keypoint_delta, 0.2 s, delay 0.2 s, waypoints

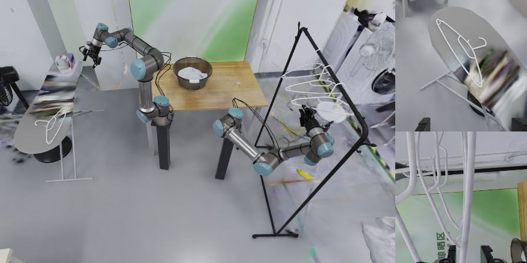R 687 978 1056, -14 -3 99, -7 100 2, 30. L -741 1146 1603, -46 85 -26, -81 -28 51, 87. Camera 1539, 5 76 65, 100 -7 0

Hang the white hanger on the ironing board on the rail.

R502486479500504500500495500 L500500500496499502503501497
